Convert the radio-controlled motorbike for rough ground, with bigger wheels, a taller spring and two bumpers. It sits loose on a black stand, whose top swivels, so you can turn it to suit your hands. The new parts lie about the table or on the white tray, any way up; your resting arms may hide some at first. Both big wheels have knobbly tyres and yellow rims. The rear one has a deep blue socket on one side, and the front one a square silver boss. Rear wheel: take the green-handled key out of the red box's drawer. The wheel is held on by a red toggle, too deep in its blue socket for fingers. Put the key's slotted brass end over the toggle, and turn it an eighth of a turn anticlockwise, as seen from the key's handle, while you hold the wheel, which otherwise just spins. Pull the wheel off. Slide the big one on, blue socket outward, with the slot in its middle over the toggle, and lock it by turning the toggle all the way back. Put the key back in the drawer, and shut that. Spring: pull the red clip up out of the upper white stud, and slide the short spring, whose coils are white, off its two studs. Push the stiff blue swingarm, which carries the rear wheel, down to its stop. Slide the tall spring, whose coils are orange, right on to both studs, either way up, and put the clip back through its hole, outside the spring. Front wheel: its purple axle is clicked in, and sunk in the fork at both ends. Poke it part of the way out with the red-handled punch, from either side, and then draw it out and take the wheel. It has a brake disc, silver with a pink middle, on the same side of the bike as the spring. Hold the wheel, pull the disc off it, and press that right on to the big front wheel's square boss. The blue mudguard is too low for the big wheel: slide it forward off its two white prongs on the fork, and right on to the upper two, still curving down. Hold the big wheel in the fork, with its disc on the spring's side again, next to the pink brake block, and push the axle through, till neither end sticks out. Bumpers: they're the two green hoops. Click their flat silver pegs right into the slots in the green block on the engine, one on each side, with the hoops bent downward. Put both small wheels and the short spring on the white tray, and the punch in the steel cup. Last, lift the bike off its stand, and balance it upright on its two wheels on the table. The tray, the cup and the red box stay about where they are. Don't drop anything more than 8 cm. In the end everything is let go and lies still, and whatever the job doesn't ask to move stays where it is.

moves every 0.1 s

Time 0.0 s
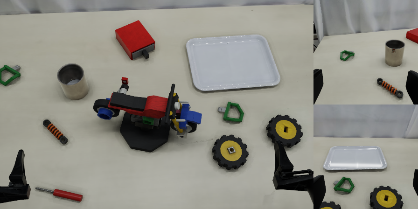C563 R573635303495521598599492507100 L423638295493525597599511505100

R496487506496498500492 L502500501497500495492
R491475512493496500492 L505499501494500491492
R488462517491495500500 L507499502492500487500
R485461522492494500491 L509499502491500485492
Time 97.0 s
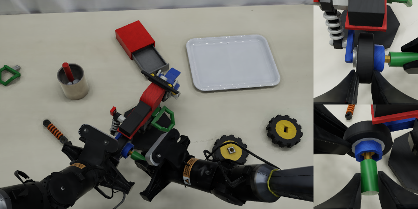C563 R491665302429560537554513583019 L478664303532576556585503448018

R498499501 L504499499
R498499501 L504499499
R498499501 L504499499
R498499501 L504499499
R498499501 L503499499
R498499501 L504499499
R498499501 L504499499
L503499499
R498499501 L503499499
R498499501 L503499499
R499499501506500497490 L504499499
R499499501511500494490 L504499499
R499500501514500491490 L504498499
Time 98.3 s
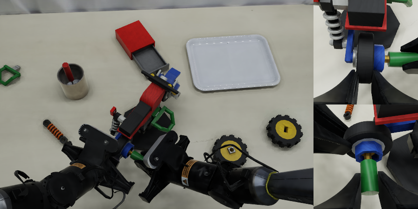C563 R491665302431560540554506584019 L478664303532576556585502448018

R499500501515500490490 L503499499
R499500501516500489490 L503499499
R500500501517500488490 L503499499
R500500501519500487490 L503499499
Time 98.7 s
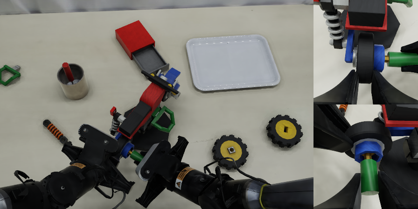C563 R491665302438560551554486583019 L478664303532576556585502448018

R500500500520500487490 L503499499
R500500500521500486490 L503499499
R500499500521500486490 L503499499
R500499500521500486490 L503499499
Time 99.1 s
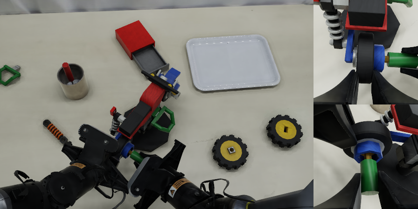C563 R491665302446555564551461577019 L478664303532576556585502448018

R500500500521500486490 L503499499
R501499500521500486490 L503499499
R501499500520500485490 L503499499
R500499500520500485490 L503499499
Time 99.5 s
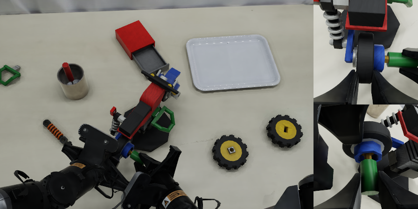C563 R491666302453547575544438566019 L478664303532576556585502448018

R500499500520500485490 L503499499
R501499500515500490490 L503499499
R501499500508500494490 L503499499
R501499501504500497490 L503499499
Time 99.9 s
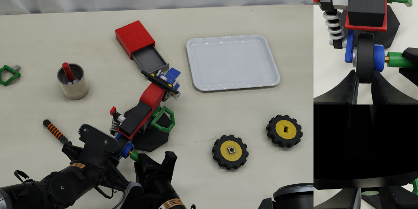C563 R491665302457540581538427557019 L478664303532576556585502448018

R500499501503499498490 L503499499
R500499501503499498490 L503499499
L503499499
L503499499
L503499499
L503499499
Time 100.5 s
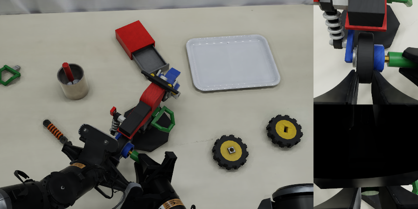C563 R491665302457540581537426556019 L478664303532576556585502448018

L503499499
L503499499
L503499499
L503499499
R500500501494500505490 L503499499
R500500501487500509490 L503499499
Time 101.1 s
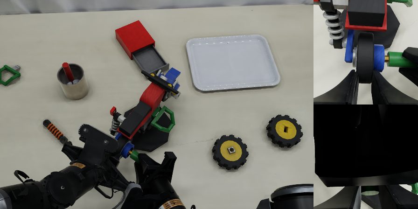C563 R491665302457540581537426556019 L478664303532576556585502448018

R509500493486499510490 L503498499
R518501486487500509490 L503499499
R525494480492498508490 L503499499
R527487477495496508490 L503499499
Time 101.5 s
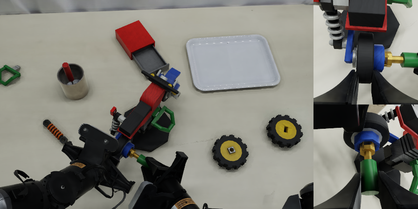C563 R496664299452545575540435564019 L478664303533576556586501448018

R523473481497492512490 L503499499
R517462486498488516490 L502499499
R515459492498488519490 L502499499
R515461496498488520490 L502499499
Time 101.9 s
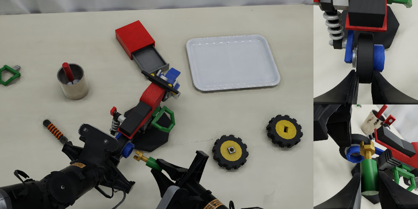C563 R501651294435535568542442570019 L478664303533576556585501448018

R518467500496490520490 L502499499
R519471502494491519490 L502499500
R517480503492492516490 L502499500
R515487503491493513490 L502499499
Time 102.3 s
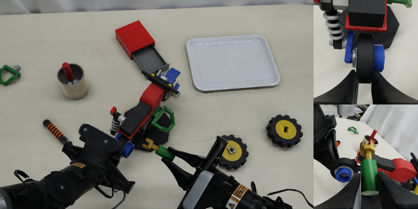C563 R506639297423521560546454576019 L478664303533576556585501448018

R507505501488493506490 L502499499
R501517500485492501490 L502499499
R494533499481492496490 L502499500
R490544499479492493490 L502499500
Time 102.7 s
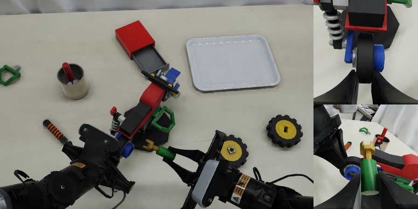C563 R505644297417528549539466585019 L478664303533576556585501448018

R491534500483495494490 L502499499
R492534500484496494490 L502499499
R492538501483497493490 L502499499
R495535502485498493490 L502499499
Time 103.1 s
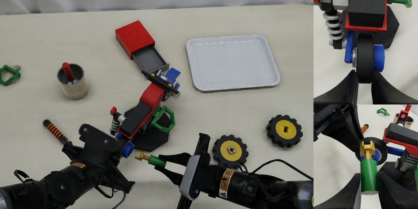C563 R501655296417541537530477593019 L478664303533576556585501448018

R495537500484498493490 L502499499
R496540499483498492490 L502499500
R497537499484499492490 L502499500
R499534499487500493490 L502499499
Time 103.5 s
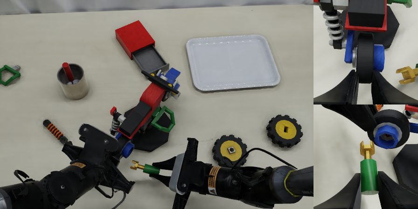C563 R499667295419552526524489596019 L478664303533576556585501448018

R501531499489501494490 L502499499
R502528500491501495490 L502499499
R501522501492501497490 L502499499
R501516502495502499490 L502499499
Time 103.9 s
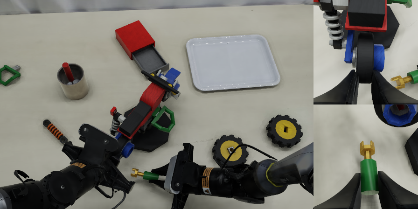C563 R499676294422559520522496598019 L478664303533576556585501448018

R501512502496502500490 L502499500
R502510503498503500490
R502509504499503500490 L502499499
R502509505499503500490 L502499499
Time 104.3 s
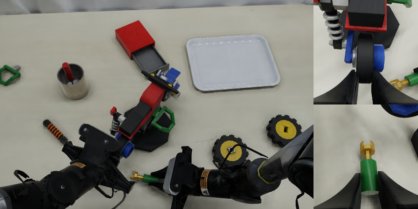C563 R499679293422560518521498598019 L478664303533576556585501448018

R502509505499503499490 L502499499
R502507505499503499490 L502499499
R502504506500503500490 L502499499
R503502505500503500490
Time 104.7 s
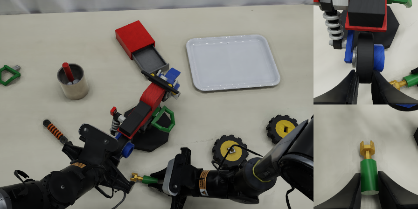C563 R498681293422560517521499598019 L478664303533576556585501448018

R503501505500503500490
R503501505499504499490
R503501505499504499490
R503501505499504499490
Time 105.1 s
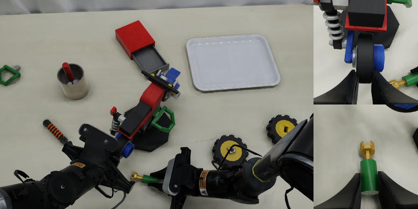C563 R498681293422559518521498598019 L478664303533576556585501448018

R503502504499503499490
R503501504499503499490
R503501503499503499490
R503502503499503499490
R503502503499503499490
R503502503499503499490
R503502503499503499490
R503501503499503499518
R503501503499502499518
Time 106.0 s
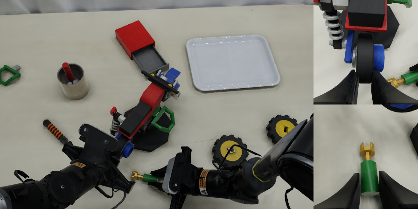C563 R498681294422559519523498597028 L478664303533577556585501448018

R503502501499501499514
R502501501
R503501501
R503502501
R508487500
R514473498
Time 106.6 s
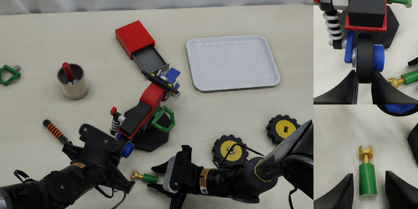C563 R499678295421558520523497597035 L478664303533577556585501448018

R518465503503503496500
R521466508506504492500
R522467520509507488500
R521465530512510486500
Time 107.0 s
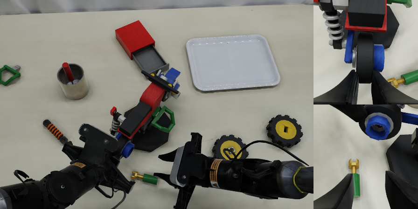C563 R503664299425560529526486596035 L478664303533577556585501448018

R520460537512513485500
R521456540512516485500
R522455539509518485500
R523456537507518484500
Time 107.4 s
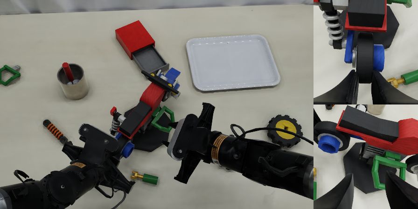C563 R507649313440564549537468587035 L478664303533577556585501448018

R523457534503519484500
R523458532501520484500
R518468527498518485500
R514477524497517487500
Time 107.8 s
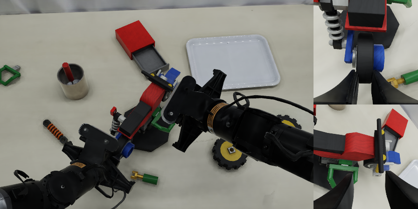C563 R511635325461569561547458578035 L478664303533577556585501448018

R509495517496512491500
R506506510496507494500
R505510506498504496500
R504509506499503498500
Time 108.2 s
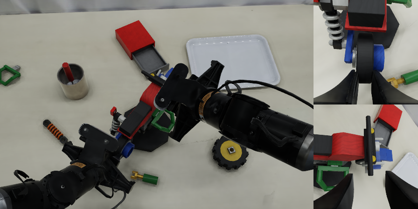C563 R511636328469572561549457576035 L478664303533577556585501448018

R503507507499503499500
R502507507
R502505507
R502502505
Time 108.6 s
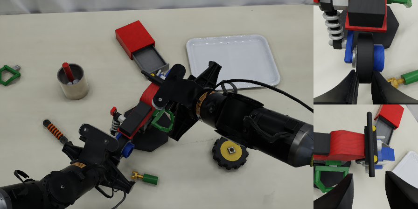C563 R511638330470573561549457576035 L478664303533577556585501448018

R502500504
R503499503
R503499503
R503499503
R503499503
R503499503
R503499503
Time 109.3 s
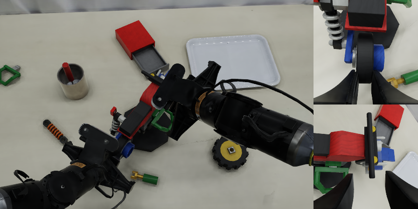C563 R511638330470573561549457576035 L478664303533577556585501448018

R503499503
R503499502
R502500501
R502500500
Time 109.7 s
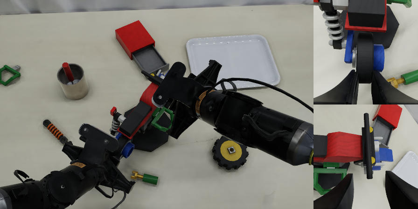C563 R511638331470573562550457575035 L478664303533577556585501448018

R502500500
R502501500
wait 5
R500506504
R499510507
R498510507
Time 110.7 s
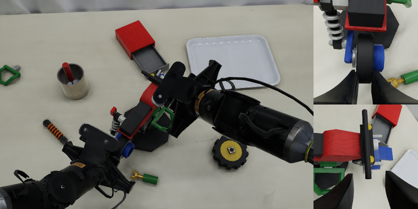C563 R511640332471573562550457575035 L478664303533577555585501448018

R497508507
R497507506
R497507506
R496507505
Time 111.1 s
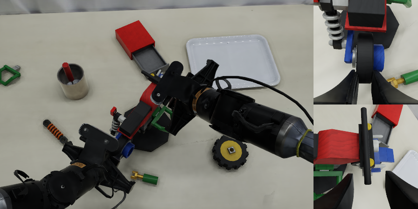C563 R511642334471573562550457575035 L478664303533577555585501448018

R496507505
R496507505
R497504503500500501464
R498501501500500501464
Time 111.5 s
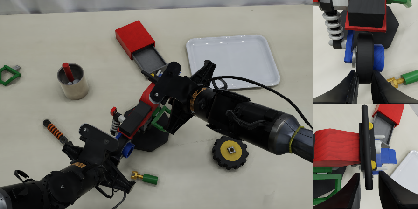C563 R510645335472574561550457575014 L478664303533577555585501448018

R498499500500500501480
R498499501500499501493
R498499501500499501493
R498499500500499500493
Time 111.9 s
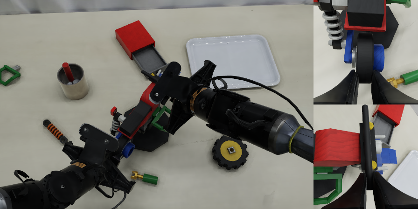C563 R510645335472574561550457575008 L478664303533576555585501448018

R498498500
R498498500
R498498500
R498498500
R498499500
R498499500
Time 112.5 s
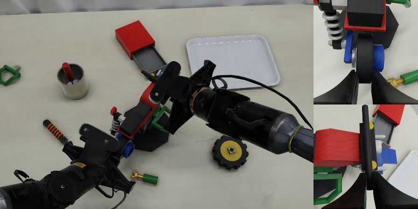C563 R510645335472574561550457575008 L478664303533576555585501448018

R498499500
R498499500
R498499500
R498499500
R498499500
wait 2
L504502497500500501490
L508503494
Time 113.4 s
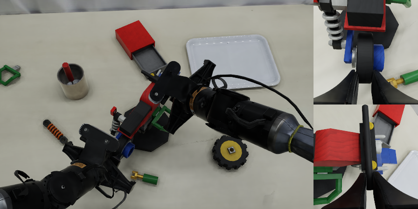C563 R510645336472574561550457575008 L479664303532576556586502449018

L511503491
L512502491
L513502491
L514502490498503500490
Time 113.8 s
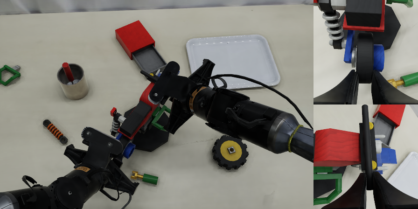C563 R510644336472574561549456576008 L480664302530576558587503451018

L516502488498504500490
L512502491
L503504495
L494508497499498503490
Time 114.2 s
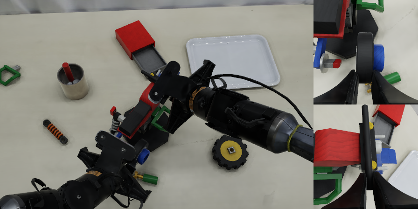C563 R510645336472574561550457575008 L487662299536575555584500445018

L491509500499497504490
L490507501500497503490
L490505502500497502490
L490505502500497502490
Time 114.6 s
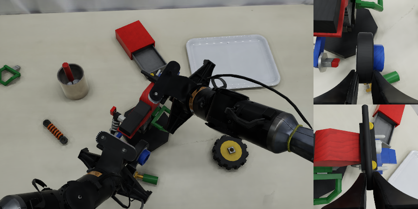C563 R510645336472574561550457575008 L488662299536576555584500445018

L490506502500497502490
L490506502500497502490
L490505502500497502490
L489506502500497503490
L489506502500497503490
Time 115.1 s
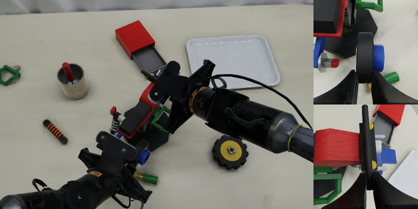C563 R510645336472574561550457575008 L488662299536576555584500445018

L489506502500497502490
L489506502500497502490
L489506502500497502490
L489506501500497503490
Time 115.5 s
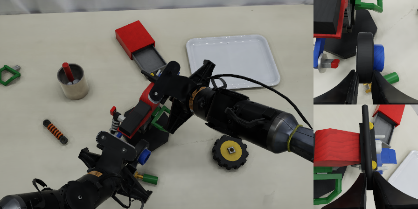C563 R510645336472574561550457575008 L488662299536575555584500445018

L489506501499497503490
L489506502499497503490
L489506502500497502490
L490505501500497502490
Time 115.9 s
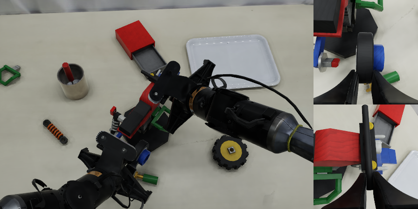C563 R510645336472574561550457575008 L488662299536576555584500445018

L490505501500497502490
L489506502500497502490
L489506502500497502490
R500499500500500500527 L493507500494496497490
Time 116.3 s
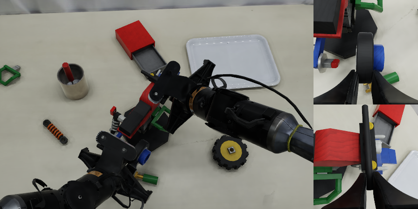C563 R510645336472574561550457575011 L488662299536575555584499446018

R500499500500500501527 L497508497488495493490
R501500500500500500519 L501507494483495489490
R503503499 L504505491481496488490
R508496490 L504503490480496487490
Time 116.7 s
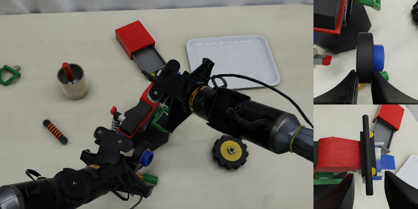C563 R509642336469572562551457575034 L490663298544578544585481450018

R512486482498501498500 L503501490480496487490
R514484481500500498506 L502500489480496487490
R515490482501498497506 L501498488480496487490
R513496486505494498513 L500496486479496488490
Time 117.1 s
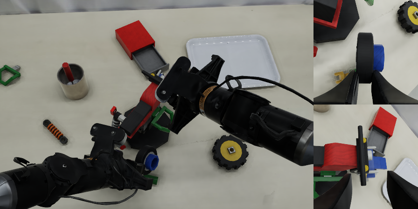C563 R511634332465568564552457574042 L492661295556578530581457460018

R512498488509490500511 L499495485479497488490
R505503490511485502517 L498494485478496489490
R500508492512482502512 L496493484478497489490
R496518489509480502516 L495491483477497490490
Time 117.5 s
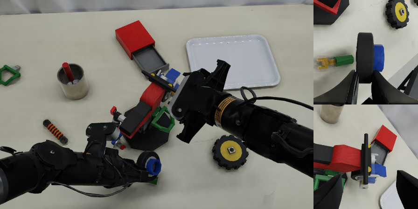C563 R511632328449557565542451576064 L493658292566574515574439473018

R495524485506479501511 L494489482477498490490
R495529478502478501516 L495493487484498494490
R494531473498478502512 L495498491490499497490
R495533466494478502511 L496502495495499499490
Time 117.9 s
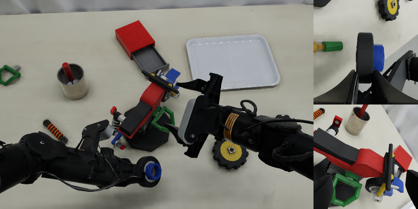C563 R508638321431550552524448582084 L493655289572570504569430484018

R497534463492479503506 L496503496497499500490
R499533460489481503500 L496504497
R501532458488482503500 L496504497
R502525471490489501500 L496504497
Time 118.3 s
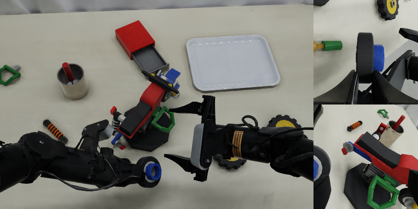C563 R507644307418549530507457590088 L493655289572569504569430484018

R504523470490489501500 L496504497
R505521469489490502500 L496504497
R505520472489491501500 L496504497
R503519474490492501500 L496504497
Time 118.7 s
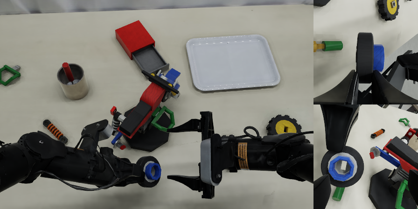C563 R507647298413547514496465594088 L492655289572570504569430484018

R502518478490494501500 L497503497
R501517480491495500500 L498502497
R502515487494497499500 L499502498
R499515494496499498500 L499502498
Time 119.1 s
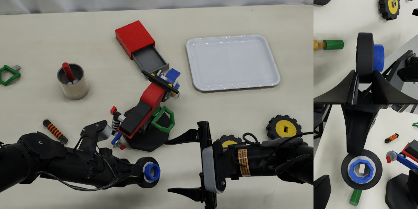C563 R506648292411545506492472596088 L492655288572570504569430485018

R497516497497500497500 L499502498
R496517499497501497500 L499502498
R495516500498502497500 L499502498
R495516502499502497500 L499502498
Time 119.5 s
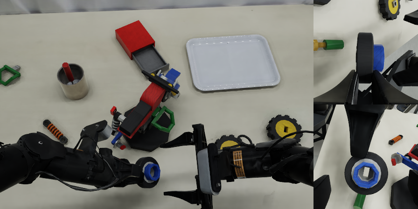C563 R504649291410544503491473596088 L492655288572570504569430485018

R496517503499502497500 L499502498
R497517503499502496500
R500515503499502496500
R502513503499502495500
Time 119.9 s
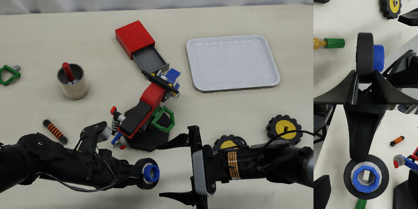C563 R502651290410543503491474596088 L492656288571570504570430485018

R503513504499502495500
R503513504499502495500
R503512504500502496500
R503512504500502496500
R503512504500502496500
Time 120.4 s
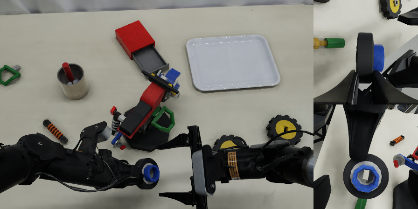C563 R502651291410543503491474596088 L492656288571570504570430486018

R503512503499502496500
R503512503499502496500
R503512503499502496500
R503512503499502496500
R503512503499502496500
R503512503499502496500
